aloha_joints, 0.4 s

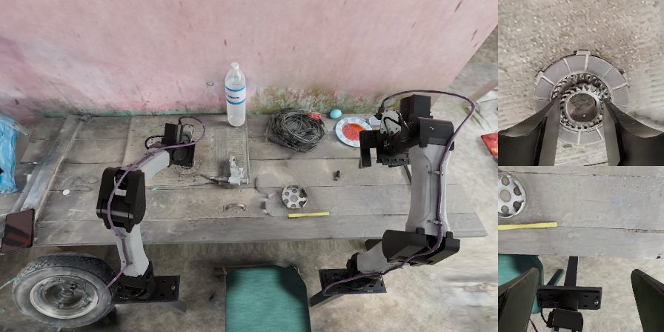R joints -11 86 109 -87 -6 -10, 275 -381 301, 44 1 -90, 2 -100 -1, 87. L joints -11 114 79 -17 0 2, 474 243 53, 60 -13 -79, -22 -97 -1, 39. Camera -160 27 977, 54 -3 -84, -4 -100 1
[-0.200, 1.993, 1.372, -0.292, 0.003, 0.027, 0.45, -0.185, 1.504, 1.906, -1.524, -0.096, -0.180, 1.00]

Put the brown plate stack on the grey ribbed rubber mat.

[-0.199, 2.018, 1.352, -0.260, 0.012, 0.021, 0.00, -0.185, 1.504, 1.906, -1.524, -0.096, -0.180, 1.00]
